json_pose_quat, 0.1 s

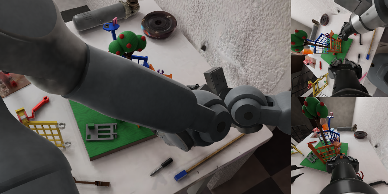R 521 -137 110, 73 23 -64, 25 -97 -6, 13. L 406 -29 155, 47 0 -88, -80 -43 -43, 16. Camera 66 184 845, 51 -28 -81, -38 -92 8
{"right": {"position": [0.521, -0.137, 0.110], "rotation": [0.081, -0.901, -0.102, -0.415], "gripper": 0.013}, "left": {"position": [0.406, -0.029, 0.155], "rotation": [0.132, -0.819, 0.519, -0.206], "gripper": 0.016}}

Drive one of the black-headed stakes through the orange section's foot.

{"right": {"position": [0.522, -0.133, 0.106], "rotation": [0.084, -0.900, -0.102, -0.415], "gripper": 0.000}, "left": {"position": [0.406, -0.029, 0.154], "gripper": 0.017}}
